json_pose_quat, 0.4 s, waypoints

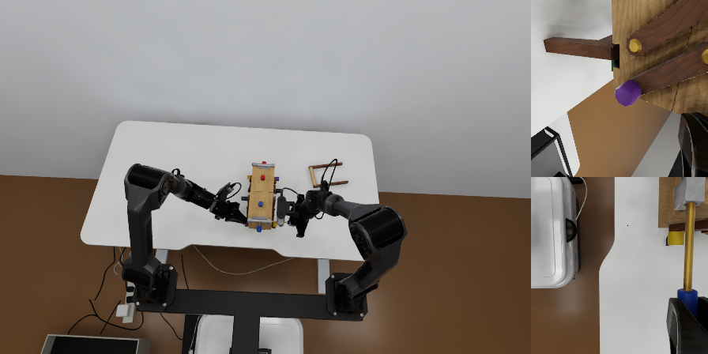R 221 -128 176, 0 27 -96, 100 -1 -1, 11. L 231 45 146, -21 -81 -54, 1 -55 83, 0. Camera -146 -27 1200, 47 0 -89, 5 -100 2
{"right": {"position": [0.221, -0.128, 0.176], "rotation": [0.097, -0.705, -0.696, -0.092], "gripper": 0.011}, "left": {"position": [0.231, 0.045, 0.146], "rotation": [0.470, 0.876, -0.047, -0.095], "gripper": 0.000}}

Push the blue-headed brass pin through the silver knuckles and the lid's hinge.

{"right": {"position": [0.221, -0.113, 0.176], "rotation": [0.094, -0.705, -0.697, -0.095], "gripper": 0.000}, "left": {"position": [0.231, 0.045, 0.145]}}
